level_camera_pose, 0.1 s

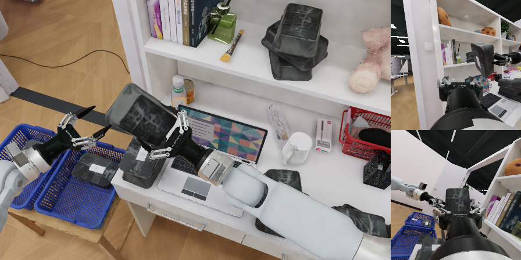R -122 630 466, -79 -8 61, 57 -46 68, 101. L -267 697 528, 75 -5 66, 66 10 -74, 81. Camera 1003, 0 82 57, 100 0 0
R469658366421492561557454568101 L433674382575495566566510426081

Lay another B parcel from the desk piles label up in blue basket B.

R470657366421492561557454568060 L439670375576496565565500424082
